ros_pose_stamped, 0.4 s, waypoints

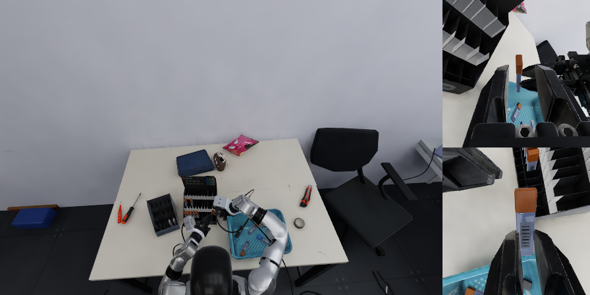R 318 -28 142, 12 58 -81, 97 -24 -3, 15. L 301 29 166, 85 -48 -23, -12 -58 81, 25. Camera -92 -32 1077, 67 -2 -75, -7 -100 -3
right_pose: {position: {x: 0.3185, y: -0.0276, z: 0.1422}, orientation: {x: -0.752, y: -0.582, z: -0.233, w: 0.202}}
right_gripper: {position: 0.0148}
left_pose: {position: {x: 0.3010, y: 0.0287, z: 0.1662}, orientation: {x: 0.762, y: 0.178, z: 0.458, w: 0.422}}
left_gripper: {position: 0.0250}

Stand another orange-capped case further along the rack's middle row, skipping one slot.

right_pose: {position: {x: 0.3193, y: -0.0275, z: 0.1460}, orientation: {x: -0.753, y: -0.582, z: -0.235, w: 0.199}}
right_gripper: {position: 0.0000}
left_pose: {position: {x: 0.3228, y: 0.0106, z: 0.1564}, orientation: {x: 0.763, y: 0.177, z: 0.452, w: 0.428}}
left_gripper: {position: 0.0261}
